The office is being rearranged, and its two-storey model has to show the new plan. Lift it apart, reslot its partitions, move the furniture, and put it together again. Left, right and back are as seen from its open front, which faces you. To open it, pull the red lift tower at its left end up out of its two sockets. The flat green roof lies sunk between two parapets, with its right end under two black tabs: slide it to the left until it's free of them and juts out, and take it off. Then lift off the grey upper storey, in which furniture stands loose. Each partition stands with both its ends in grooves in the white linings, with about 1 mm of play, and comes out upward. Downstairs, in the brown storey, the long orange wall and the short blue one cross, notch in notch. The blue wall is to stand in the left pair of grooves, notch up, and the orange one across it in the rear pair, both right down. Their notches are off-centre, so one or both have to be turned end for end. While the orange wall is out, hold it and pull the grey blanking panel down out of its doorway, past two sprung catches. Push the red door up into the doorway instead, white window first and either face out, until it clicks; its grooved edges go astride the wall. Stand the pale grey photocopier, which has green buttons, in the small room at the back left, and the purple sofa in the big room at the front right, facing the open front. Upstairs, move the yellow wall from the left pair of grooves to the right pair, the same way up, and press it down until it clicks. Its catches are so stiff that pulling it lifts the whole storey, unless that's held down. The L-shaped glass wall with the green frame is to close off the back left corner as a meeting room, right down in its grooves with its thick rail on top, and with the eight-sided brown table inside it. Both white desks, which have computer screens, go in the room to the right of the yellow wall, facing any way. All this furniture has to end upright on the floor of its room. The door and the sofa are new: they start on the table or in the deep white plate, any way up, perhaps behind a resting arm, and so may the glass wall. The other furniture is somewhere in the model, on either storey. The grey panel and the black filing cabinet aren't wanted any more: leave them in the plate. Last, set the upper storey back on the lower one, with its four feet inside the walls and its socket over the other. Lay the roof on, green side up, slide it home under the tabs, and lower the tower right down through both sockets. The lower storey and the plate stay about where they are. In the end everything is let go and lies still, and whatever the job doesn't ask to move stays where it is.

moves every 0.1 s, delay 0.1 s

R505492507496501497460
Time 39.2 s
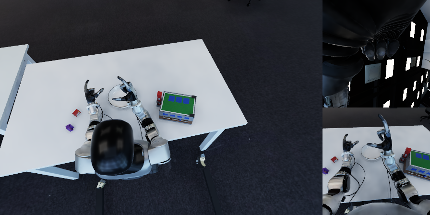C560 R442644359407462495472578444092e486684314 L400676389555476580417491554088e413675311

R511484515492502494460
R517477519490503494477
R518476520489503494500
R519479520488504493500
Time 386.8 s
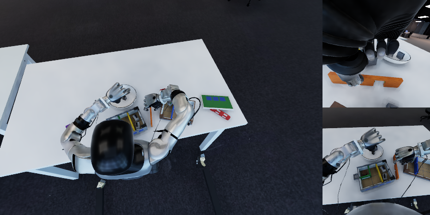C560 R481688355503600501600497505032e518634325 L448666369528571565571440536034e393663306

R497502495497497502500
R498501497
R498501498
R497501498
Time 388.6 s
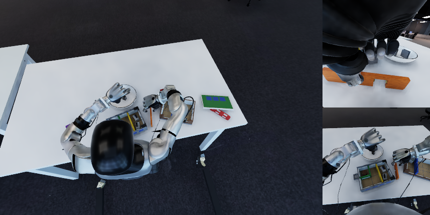C560 R479694356500600497600500509032e513639329 L448666369528571565571440536034e393663306

R503506504
R503506504
R503507503
R503509502
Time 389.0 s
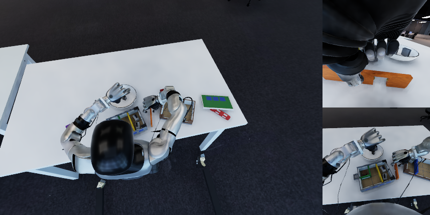C560 R479697356499600497600501509032e512641329 L448666369528571565571440536034e393663306

R503507503
R502504503501500498471
R503502503501500498471
R503501502501500498495
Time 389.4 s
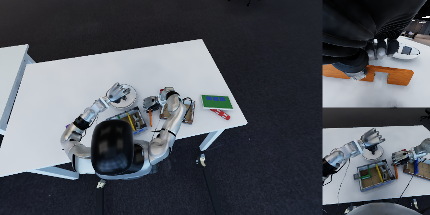C560 R479698357499600497600501509008e512642330 L448666369528571565571440536034e393663306

R504501501
R504502501
R503501501
R503501501
R502501501
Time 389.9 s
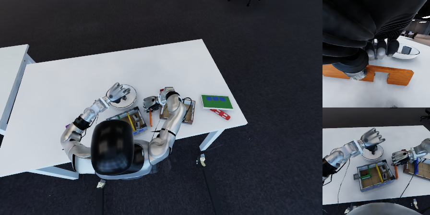C560 R479698357500600498600501509008e512642330 L448666369528571565571440536034e393663306

R502501501
R502501501
hold
R501489502500502500497
R501477503500503500497
R501471508500510502497
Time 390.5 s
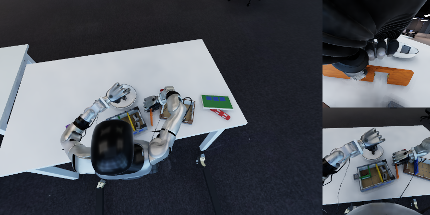C560 R481697358504600499600497508008e512641330 L448666369528571565571440536034e393663306

R498472511499515504497
R498478515498519505497
R497482518499521505497
R499484521500522505497
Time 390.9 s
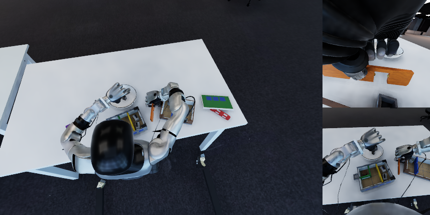C560 R483690362505600498599495491008e514637328 L448666369528571565571440536034e393663306

R499485522500523505497
R498487522500522505497
R499487523501523505497
R499488523502523505497
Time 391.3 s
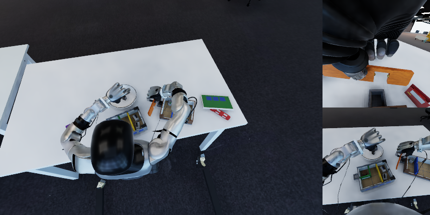C560 R485687370505600497592494462008e515636327 L448666369528571565571440536034e393663306

R498489522501522505497
R498491522501522505497
R499492523501522504497
R499493523501522504497
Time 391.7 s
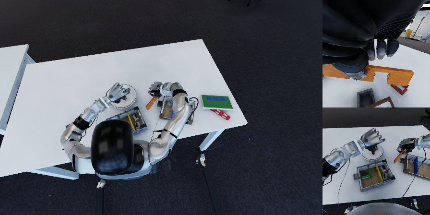C560 R487686377504600497579495439008e516636327 L448666369528571565571440536034e393663306

R499494523501522504497
R499495523502522505497
R498497523502522505497
R499498521502521505497
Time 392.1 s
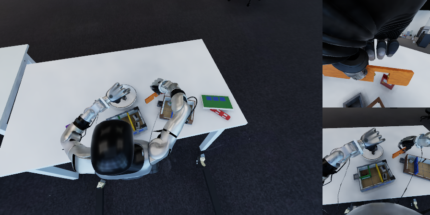C560 R488686384503600497561496421008e515637327 L448666369528571565571440536034e393663306

R498499519501519504497
R499498516501516504497
R498497511501509504497
R499496510502508504497
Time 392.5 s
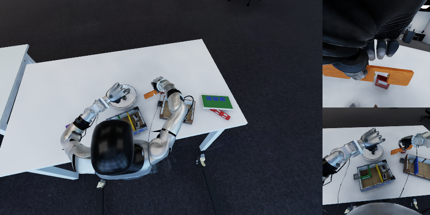C560 R489687389502600496547495412008e512638329 L448666369528571565571440536034e393663306

R498498509502508504497
R497499510502509503497
R499499510501509503497
R499498510501508503497
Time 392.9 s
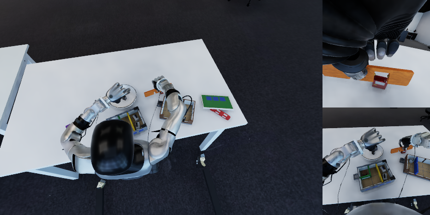C560 R489688392502600496537496407008e511639330 L448666369528571565571440536034e393663306

R499497509502507504497
R498496506502504504497
R497496504502502503497
R496496503501501503497
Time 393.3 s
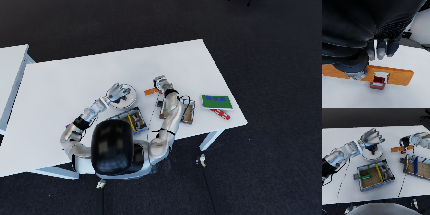C560 R490688393502600496532496405008e510640330 L448666369528571565571440536034e393663306

R496497502501501503497
R497496502501501503497
R497497501
R498499501
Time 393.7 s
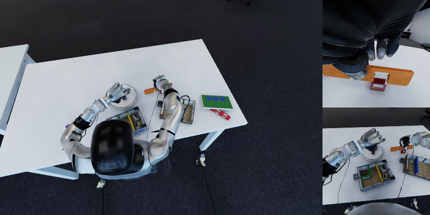C560 R489687394500600497531497405008e509640330 L448666369528571565571440536035e393663306

hold
hold
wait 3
R500501500508499503497
R500502501515499506497
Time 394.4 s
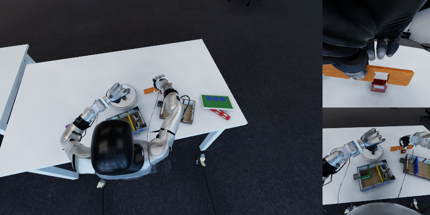C560 R489687394497600500531501405008e510640330 L448666369528571565571440536035e393663306

R500503499512499505497
R497503499505499501497
R498501500
hold
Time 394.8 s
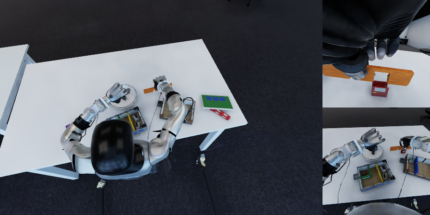C560 R489688394492599510531512406008e513640329 L448666369528571565571440536035e393663306

hold
hold
R500504499501499499497
R500507499501498500497
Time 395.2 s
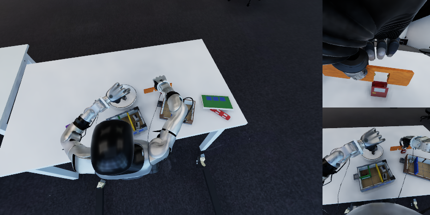C560 R489688394493599510531512406008e513640329 L448666369528571565571440536035e393663306

R500509499
R499509500
R500508501
R500508501
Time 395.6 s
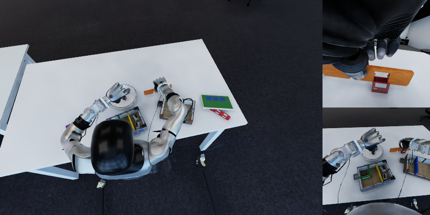C560 R489692394492599510532512406008e513642329 L448666369528571565571440536035e393663306

R501508501
R500508501
R500508501
R501508501
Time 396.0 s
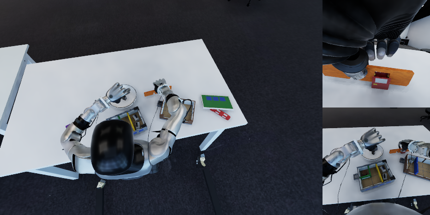C560 R489695394492599510532512406008e512645330 L448666369528571565571440536035e393663306

R501508501
R501507501
R501506501
R501507500
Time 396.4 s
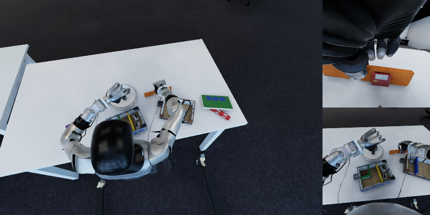C560 R489698394492599510532512406008e511646330 L448666369528571565571440536035e393663306

R501506501
R501506500
R501506498
R501505497
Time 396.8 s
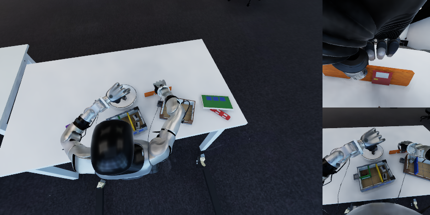C560 R489698395492599512531514406008e511647330 L448666369528571565571440536035e393663306

R501505497
R501505497
R501505497
R501505497
R501505497
R501504498
R501492497
R501479497
R507466491495504502497
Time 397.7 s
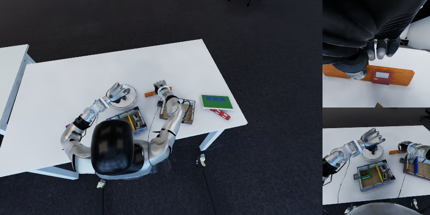C560 R489698394492599510532512406008e512646329 L448666369528571565571440536035e393663306

R512455489495509505497
R521456479493514507497
R522461472492516508497
R523471470494516506497
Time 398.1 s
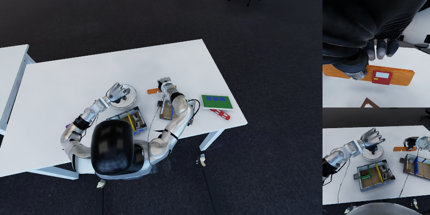C560 R497684388489599504521506402008e519636324 L448666369528571565571440536035e393663306

R522480470496515504497
R521486471497514503497
R522493472500513500497
R522500473503512497497
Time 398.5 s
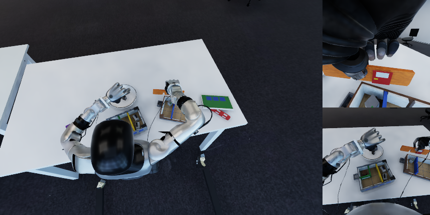C560 R506677378485599501502501400008e528630314 L448666369528571565571440536035e393663306

R521503475504511495497
R513500484504507496497
R509501489505504495497
R508504492506503495497
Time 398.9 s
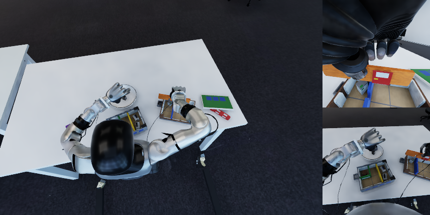C560 R513679369488599503488502401008e533631306 L448666369528571565571440536035e393663306

R509505492506503494497
R507504494505503495497
R506502495505502495497
R505502496504502496497
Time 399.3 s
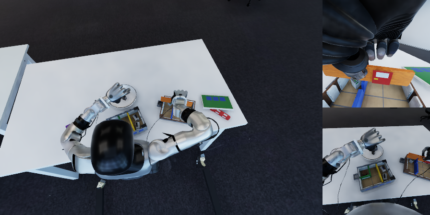C560 R516682366493599508484506402008e534632304 L448666369528571565571440536035e393663306

R504501497504501496497
R504501498504501497497
R504501498504501497497
R503500498503501497497
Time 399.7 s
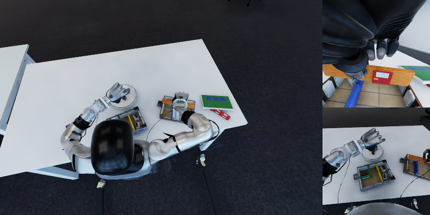C560 R518683364496599510481509402008e535633303 L448666369528571565571440536035e393663306

R501499500503500498497
R500498501
R500497502
R499497502
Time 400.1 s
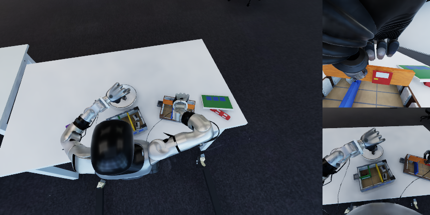C560 R519684363497599511480510402008e535633303 L448666369528571565571440536035e393663306

R498497502
R498496502
R498497502
R499497502
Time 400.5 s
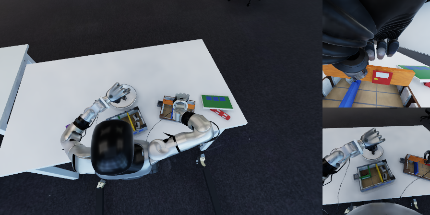C560 R519684363498599511481511402008e535633303 L448666369528571565571440536035e393663306

R500497502
R500498501
hold
hold
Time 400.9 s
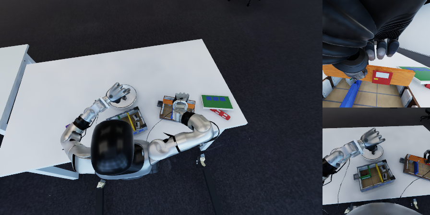C560 R519683363498599512481512402008e535633303 L448666369528571565571440536035e393663306

hold
R501502501499500500497
R502504501497499500497
R502503501
R502503500
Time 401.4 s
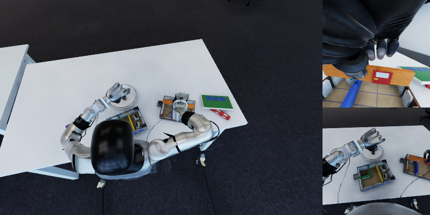C560 R519683364498599511482510402008e535633303 L448666369528571565571440536035e393663306

R501503499
R502502499
R502502499
R502502499
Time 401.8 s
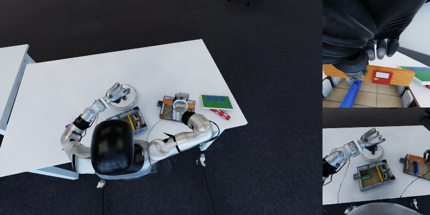C560 R519684364498599511482510402008e535633303 L448666369528571565571440536035e393663306

hold
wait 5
R500503500
R500505500
R500506500
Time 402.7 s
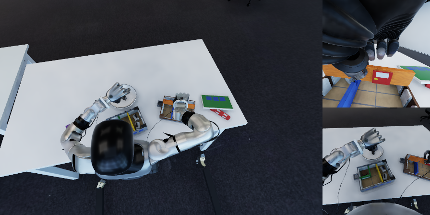C560 R519685364498599510483510402008e535633303 L448666369528571565571440536035e393663306

R500507499
R500508499
R500508499
R500509499
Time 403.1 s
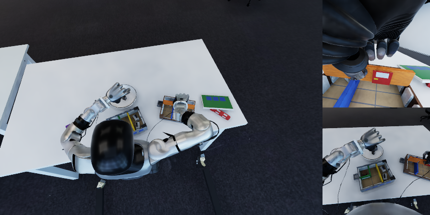C560 R519686364499599511483510402008e535633304 L448666369528571565571440536035e393663306

R500509499
R500507499
R500507499
R500508499
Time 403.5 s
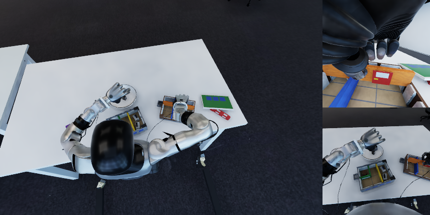C560 R519689364499599510483510402008e534634305 L448666369528571565571440536035e393663306

R500508499
R500507499
R500508499
R500507499
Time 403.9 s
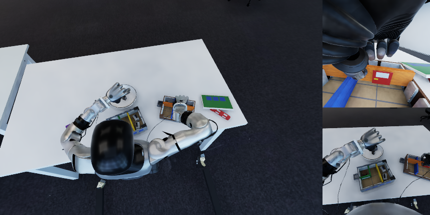C560 R519691364499599511483510402008e534635306 L448666369528571565571440536035e393663306

R500507499
R499508499
R500507499
R500507499500502501497
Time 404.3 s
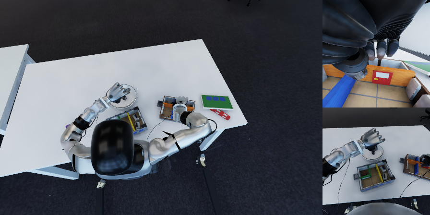C560 R519694364499599510483510402008e534635308 L448666369528571565571440536035e393663306

R499507499
R500506500
R500503500
R501503499
